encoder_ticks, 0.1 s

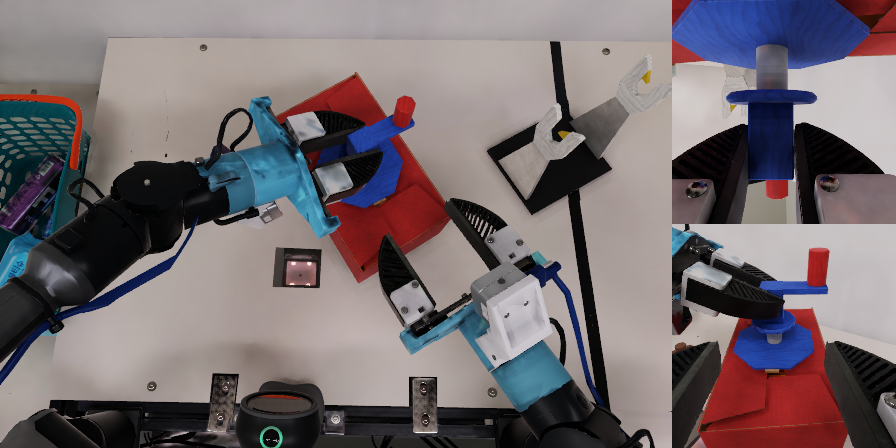R joints 47 43 -13 52 -22 -46, 244 -119 213, 85 51 -17, 51 -86 0, 70. L joints -33 91 -60 -91 25 -75, 345 -54 206, 46 -79 -41, 87 49 4, 26. Camera 110 -32 700, 27 1 -96, 1 -100 -1
2587,2534,1897,2635,1794,1527,70,1669,3088,1370,1017,2328,1197,26

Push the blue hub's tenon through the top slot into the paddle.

2587,2534,1897,2635,1794,1527,70,1669,3122,1402,1017,2319,1206,0
